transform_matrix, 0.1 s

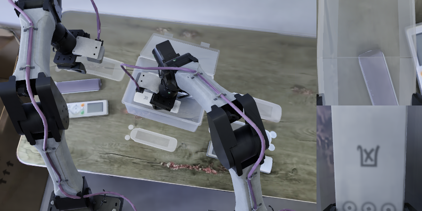R 348 61 45, -5 30 -95, 98 -16 -10, 42. L 395 285 167, 2 -30 -95, -100 6 -4, 57. Camera -13 15 949, 36 5 -93, 13 -99 0
right matrix: 0.187 0.981 -0.050 0.348 0.941 -0.164 0.295 0.061 0.281 -0.102 -0.954 0.045; gripper: 0.042
left matrix: -0.068 -0.997 0.025 0.395 -0.953 0.057 -0.297 0.285 0.294 -0.044 -0.955 0.167; gripper: 0.057

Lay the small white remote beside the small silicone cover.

right matrix: 0.184 0.982 -0.043 0.341 0.938 -0.162 0.306 0.060 0.294 -0.096 -0.951 0.136; gripper: 0.027
left matrix: -0.067 -0.997 0.025 0.395 -0.953 0.057 -0.297 0.285 0.294 -0.043 -0.955 0.167; gripper: 0.044
